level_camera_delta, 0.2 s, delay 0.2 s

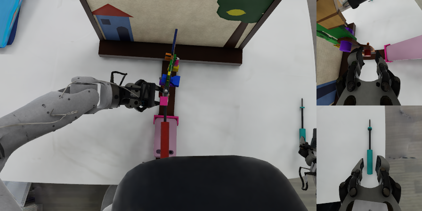R 527 1026 53, 5 70 71, 100 0 -7, 36. L 1 926 187, 87 49 9, -5 28 -96, 32. Camera 1072, 0 99 17, 100 0 0

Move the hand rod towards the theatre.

R501497504501499500501 L500500500500500500501
